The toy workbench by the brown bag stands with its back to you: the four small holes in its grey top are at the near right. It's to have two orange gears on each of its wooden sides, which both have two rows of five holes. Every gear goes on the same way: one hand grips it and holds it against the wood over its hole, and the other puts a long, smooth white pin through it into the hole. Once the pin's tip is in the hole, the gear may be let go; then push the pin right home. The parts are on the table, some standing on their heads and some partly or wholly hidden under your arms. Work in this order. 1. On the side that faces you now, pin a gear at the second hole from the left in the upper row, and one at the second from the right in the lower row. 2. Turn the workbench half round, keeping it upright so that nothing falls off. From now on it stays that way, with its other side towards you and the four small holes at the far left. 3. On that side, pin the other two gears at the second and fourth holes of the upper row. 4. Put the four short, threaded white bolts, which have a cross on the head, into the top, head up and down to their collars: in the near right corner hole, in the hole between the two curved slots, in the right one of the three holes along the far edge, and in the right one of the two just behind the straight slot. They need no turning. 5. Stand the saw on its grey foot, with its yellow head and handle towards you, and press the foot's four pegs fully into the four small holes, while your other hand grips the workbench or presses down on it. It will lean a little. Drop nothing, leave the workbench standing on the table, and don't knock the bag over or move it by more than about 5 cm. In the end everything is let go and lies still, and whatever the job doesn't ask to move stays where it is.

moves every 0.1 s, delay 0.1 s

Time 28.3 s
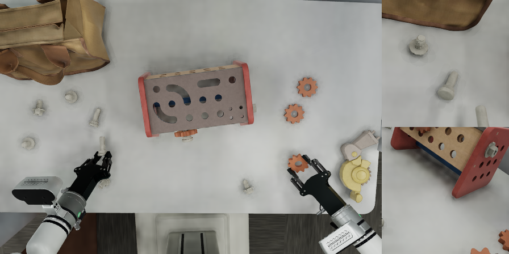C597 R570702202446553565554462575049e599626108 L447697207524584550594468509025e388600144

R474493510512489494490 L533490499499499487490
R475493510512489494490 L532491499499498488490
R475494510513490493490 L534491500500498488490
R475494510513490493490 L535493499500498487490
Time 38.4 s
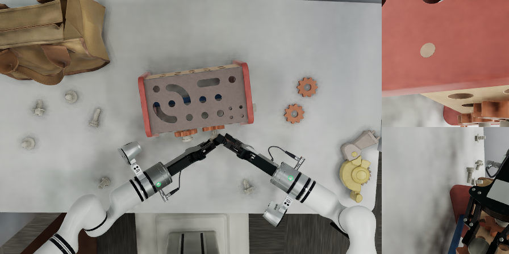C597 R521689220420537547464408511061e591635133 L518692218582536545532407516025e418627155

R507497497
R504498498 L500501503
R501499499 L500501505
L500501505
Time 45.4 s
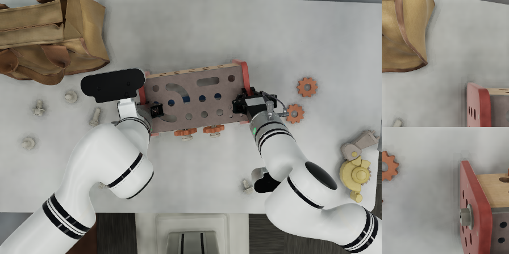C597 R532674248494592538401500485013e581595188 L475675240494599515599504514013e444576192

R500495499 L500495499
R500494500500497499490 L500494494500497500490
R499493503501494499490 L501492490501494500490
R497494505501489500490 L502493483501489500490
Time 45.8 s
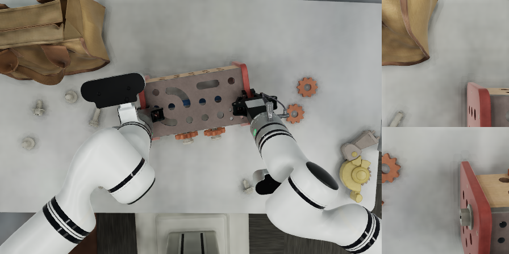C597 R532674247494593536402500482013e581594188 L475674237494599514598504518013e443575192

R496495506501484501490 L503495476501484500490
R495496505501483501490 L505496473501484500490
R494496505501484501490 L506496475501484501490e498500500
R492497505501484501490 L507496475501484501490e501503500
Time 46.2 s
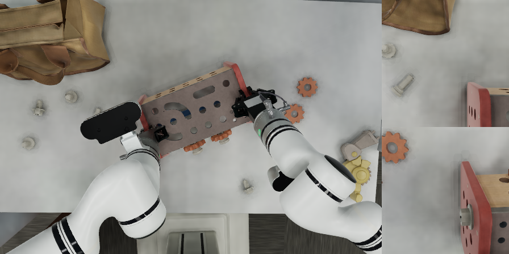C597 R530673248485593534409501459013e583593187 L477674225490599512591504541013e442572192

R492498503500484500490 L508498473501484500490
R490498501500484500490 L509498473501484500490
R489497502500483500490 L510498475501483501490
R488498501500483500490 L511498475500483501490
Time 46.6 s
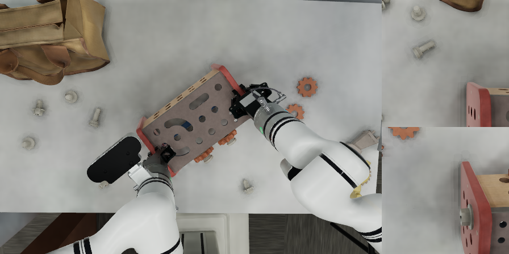C597 R526673249477593529423501437013e583593187 L482673212488599510577503563013e444572192

R486498499500483501490 L510498475500484501490
R485498498500483501490 L511498475500484501490
R485498497500483500490 L513498475500483501490
R484498495500483500490 L514498476500483501490
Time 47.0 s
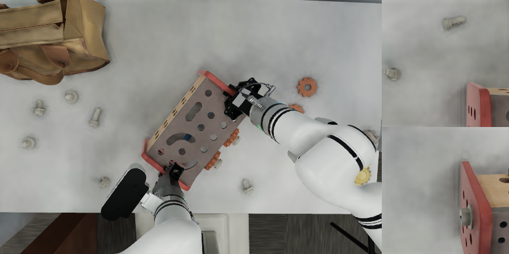C597 R521673248469593522442500418013e579593188 L487673201486599507558503582013e450572192

R484498494500483500490 L514498477500484501490e517508498
R483498493500483500490 L515499478500483501490e517509497
R482499492500483499490 L515500478500483501490
R481499490500482500490 L516499479499483501490
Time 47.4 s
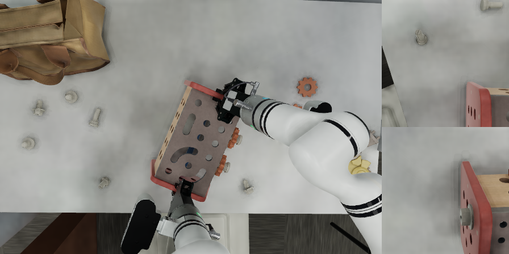C597 R515673245465593513465501406013e573593190 L494673191485599503534502594013e457574191

R481498490500482500490 L516499481499483501490
R481498488500483500490 L517499482500483501490
R479498486500483500490 L516498482500483501490
R483500487500485500490 L514500486499486501490
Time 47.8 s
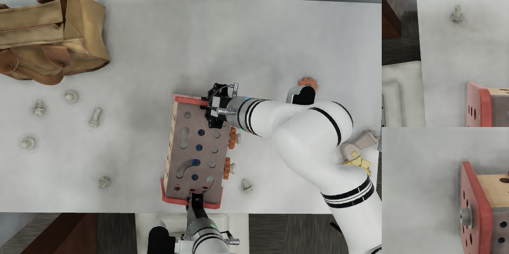C597 R507673241463593504491501400013e564592191 L502673183485599499508503600013e464576189

R486500490500488500490 L511501490499489501490
R492501495500494500490 L506501495500494501490
R496502497 L501502498
R498502500500500500505 L500502500500500500505
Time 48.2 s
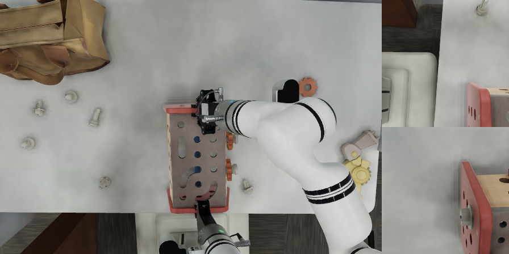C597 R503673237463593499505501400013e558591191 L506674180484599496496503600013e468577188

R499502501e494501499 L500502501
R499500501500500500514 L500500501500500500514
R500499500500499499506 L500499500500500500506
R499497500500499500510 L500497500500500500510
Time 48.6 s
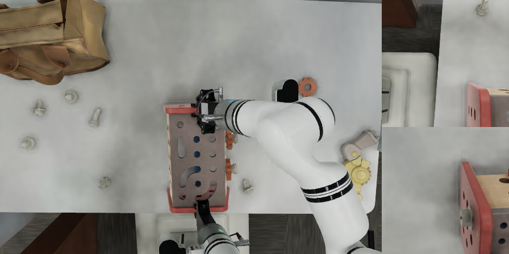C597 R503674238463593499504500400019e557592191 L505675179484599496496503600018e468577188

R498496499500500500506 L500496502500500500506
R509491492500500498505 L491491511500499498505
R522487485500499496500 L483486519500499496500
R533492483501500495500 L477489526501499495500
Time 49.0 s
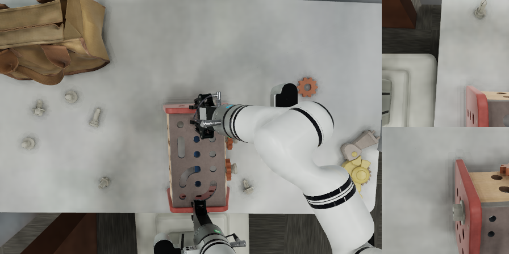C597 R504671234464593498505500400027e562591191 L503672181486599496497504600026e464576189

R533496481501501494500 L477493528501499494500
R531497481500501494500 L477495527501498494500e457502506
R527497480500500494500 L481496530501498493500e459504503
R524498475501500493500 L483497533501498493500
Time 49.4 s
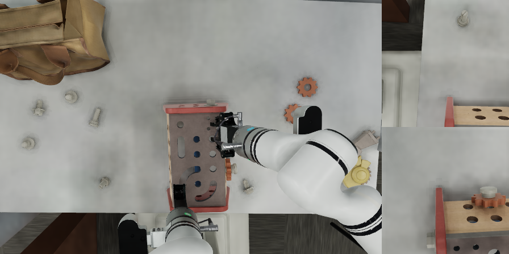C597 R515669225471596498505499400027e576592190 L494670191494600497497503600026e448574192

R520498476501500494500 L486496532502498493500
R517499475500500493500 L491497534502498493500
R514500471500500492500e507503497 L495498537501498492500
R510499471501499493500e504504498 L496498535501498492500
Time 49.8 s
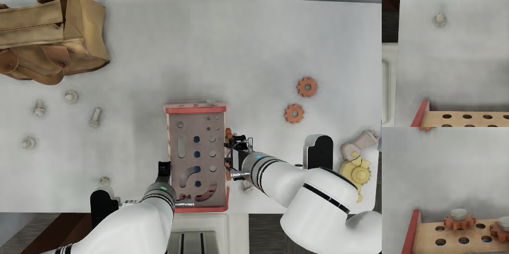C597 R522669213481598498504498400027e583591188 L489669204504600498498502600026e436576192

R508501470501499493500 L498498534501498492500
R506501468500499492500 L501499536501498492500
R505500471500499492500 L501499534500498492500
R495500471501499493500 L509500530500499492500e505514500
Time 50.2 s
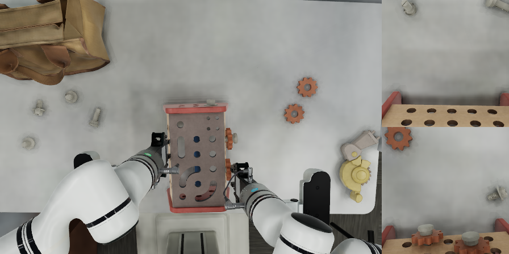C597 R526669200492600497504498400027e582592188 L488669219515599500497500600026e432578191

R489502471501499493500 L516501528500498493500
R487501474500498494500 L516503523500499494500
R492500487500498497500 L511501512500500496500
R491501490500498498500 L512500509500500497500
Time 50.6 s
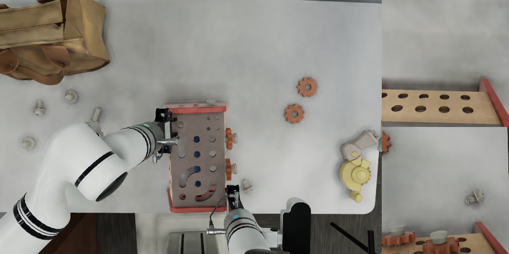C597 R522670189501600497504497400027e574592190 L492670229523597501496500600026e436583191

R490501489500499497500 L513500511500500497500
R488501488 L514500511500500496500
R491501490501499498500 L513500508500500497500
R493501493 L510499507
